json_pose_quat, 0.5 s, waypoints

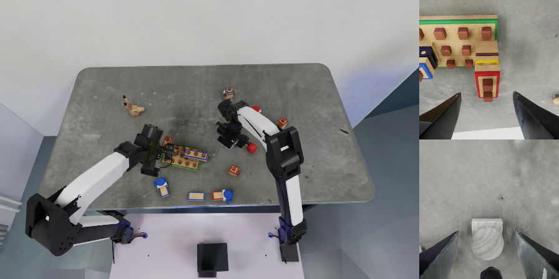R 386 -110 20, 0 0 -100, 63 78 0, 57. L 307 174 120, 51 -11 -86, 22 98 0, 53. Camera -90 -9 918, 48 0 -88, 0 -100 0
{"right": {"position": [0.386, -0.110, 0.020], "rotation": [0.000, 0.333, 0.943, -0.001], "gripper": 0.057}, "left": {"position": [0.307, 0.174, 0.120], "rotation": [0.267, 0.105, 0.958, -0.027], "gripper": 0.053}}

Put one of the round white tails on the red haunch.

{"right": {"position": [0.387, -0.111, 0.017], "rotation": [0.002, 0.333, 0.943, -0.002], "gripper": 0.000}, "left": {"rotation": [0.266, 0.106, 0.958, -0.027]}}
